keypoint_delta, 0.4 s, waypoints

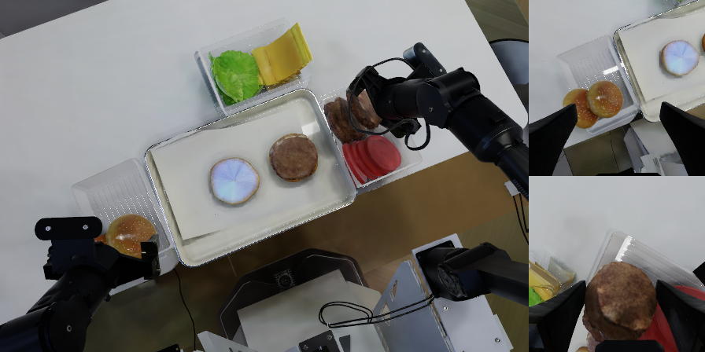R 197 681 262, -20 93 32, 73 36 -58, 85. L -225 589 -3, -1 91 41, 100 0 3, 99. Camera 756, 0 98 17, 100 0 0

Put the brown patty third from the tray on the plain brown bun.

R459447478507508481505491521 L500501499504500502495498502
